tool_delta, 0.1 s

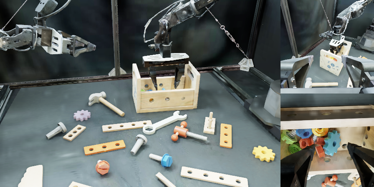R 90 408 824, 3 100 -1, 99 -3 13, 60. L -155 233 740, 79 22 58, 60 -8 -79, 61. Camera 469, 0 47 88, 100 0 0

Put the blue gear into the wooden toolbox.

R500500442502501500501 L500500500500500500500
